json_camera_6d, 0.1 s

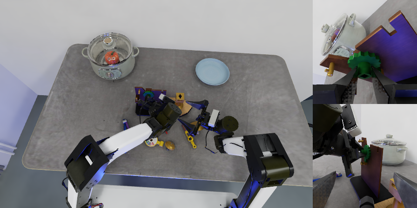R 121 31 744, -90 -42 13, 44 -80 42, 88. L -36 -28 777, -34 -61 71, 68 36 63, 20. Camera 820, 1 -46 -89
{"right": {"position": [0.121, 0.031, 0.744], "rotation": [0.071, -0.435, -0.898, 0.436, -0.796, 0.420], "gripper": 0.088}, "left": {"position": [-0.036, -0.028, 0.777], "rotation": [0.646, -0.703, -0.298, 0.685, 0.361, 0.633], "gripper": 0.020}}

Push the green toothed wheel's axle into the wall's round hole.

{"right": {"position": [0.123, 0.038, 0.747], "rotation": [0.047, -0.464, -0.885, 0.483, -0.765, 0.426], "gripper": 0.082}, "left": {"position": [-0.035, -0.030, 0.776], "rotation": [0.645, -0.700, -0.307, 0.688, 0.357, 0.632], "gripper": 0.032}}
